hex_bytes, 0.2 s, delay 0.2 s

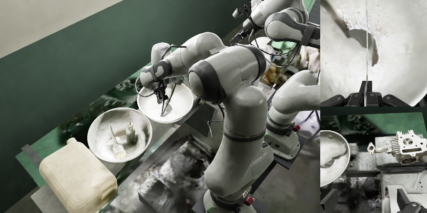R 349 672 981, -36 88 32, 68 0 73, 88. L -4 944 852, -1 100 0, 52 0 -86, 5. Camera 1070, 0 76 65, 100 0 0

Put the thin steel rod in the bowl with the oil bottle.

80080080080080080000F7D28067D5800800800FF2
